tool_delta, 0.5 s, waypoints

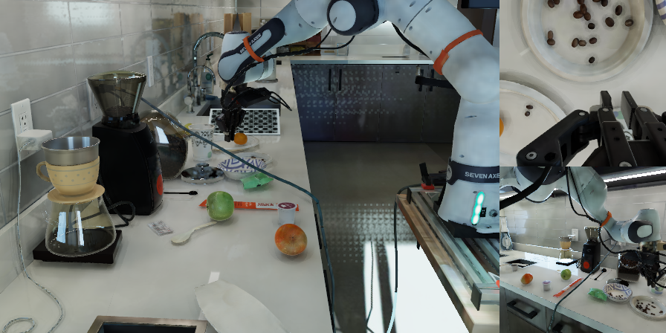R -70 404 1632, -9 98 16, -60 8 -80, 17. Camera 490, 0 30 96, 100 0 0

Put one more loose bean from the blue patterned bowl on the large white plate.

R588584502495522542499
